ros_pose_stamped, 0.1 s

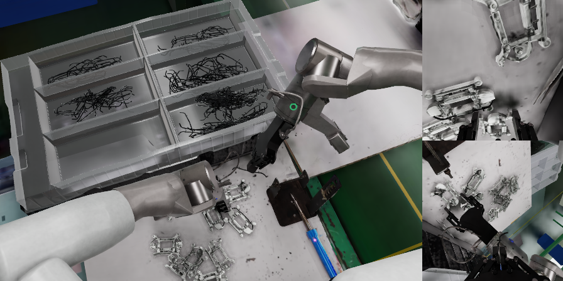R 358 -22 212, -28 59 -76, -79 31 53, 2. L 376 30 19, 13 -31 -94, 99 -2 15, 49. Camera 119 149 905, 42 -14 -89, -33 -94 -1
right_pose: {position: {x: 0.3579, y: -0.0219, z: 0.2122}, orientation: {x: -0.476, y: 0.808, z: 0.347, w: 0.029}}
right_gripper: {position: 0.0017}
left_pose: {position: {x: 0.3761, y: 0.0303, z: 0.0188}, orientation: {x: 0.712, y: 0.681, z: -0.059, w: 0.160}}
left_gripper: {position: 0.0491}

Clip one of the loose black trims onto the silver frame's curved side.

right_pose: {position: {x: 0.3642, y: -0.0277, z: 0.1298}, orientation: {x: -0.562, y: 0.798, z: 0.211, w: 0.044}}
right_gripper: {position: 0.0000}
left_pose: {position: {x: 0.3761, y: 0.0303, z: 0.0188}, orientation: {x: 0.712, y: 0.682, z: -0.059, w: 0.159}}
left_gripper: {position: 0.0061}
